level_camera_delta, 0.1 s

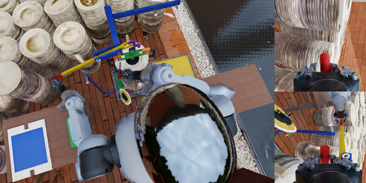R -102 827 302, -75 60 28, -58 -80 16, 24. L -563 975 329, -67 31 68, -35 -93 8, 38. Camera 1474, 0 97 23, 100 0 0

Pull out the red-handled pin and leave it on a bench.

R526498505496504496476 L512522492496503496496
